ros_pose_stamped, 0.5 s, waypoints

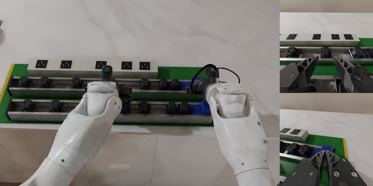R 656 -234 89, 79 13 -60, 15 -99 -1, 0. L 634 75 87, 74 -2 -67, -3 -100 0, 41. Camera -4 -1 884, 61 -2 -79, -2 -100 2
right_pose: {position: {x: 0.6559, y: -0.2335, z: 0.0890}, orientation: {x: -0.891, y: -0.067, z: -0.447, w: 0.038}}
right_gripper: {position: 0.0000}
left_pose: {position: {x: 0.6336, y: 0.0748, z: 0.0867}, orientation: {x: 0.913, y: -0.014, z: 0.408, w: 0.005}}
left_gripper: {position: 0.0406}

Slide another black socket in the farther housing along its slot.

right_pose: {position: {x: 0.6455, y: -0.2353, z: 0.0665}, orientation: {x: -0.902, y: -0.067, z: -0.424, w: 0.035}}
left_pose: {position: {x: 0.6533, y: 0.0738, z: 0.0688}, orientation: {x: 0.913, y: -0.014, z: 0.409, w: 0.005}}
left_gripper: {position: 0.0397}
